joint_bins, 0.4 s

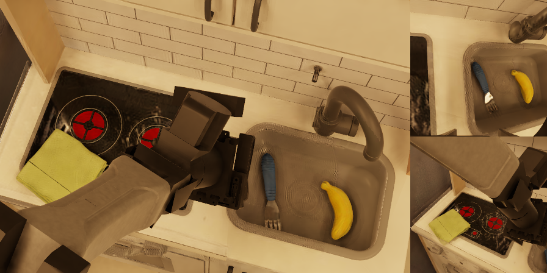R joints -18 103 53 -8 11 -21, 342 -161 58, 44 -34 -83, -9 -94 34, 55. Camera 100 -195 915, 35 9 -93, 26 -96 0

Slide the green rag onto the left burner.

153 114 116 122 135 161 187
